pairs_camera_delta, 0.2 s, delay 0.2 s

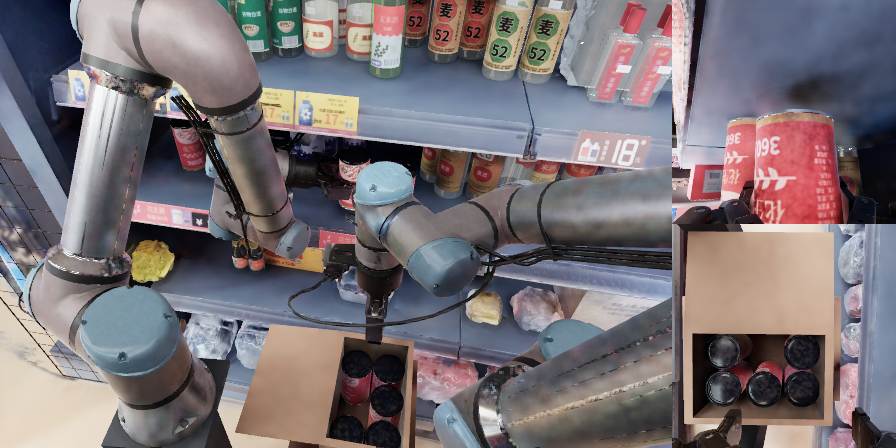R 74 173 799, 4 74 67, 17 -66 73, 88. L 49 -98 980, 90 9 42, -27 -65 71, 66. Camera 373, 0 -74 -67

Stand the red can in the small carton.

R: position x=-6 y=-34 z=-11 rotation rx=+0.0 ry=+0.0 rz=+0.1 grip=-1 | L: position x=+0 y=+0 z=+0 grip=-41
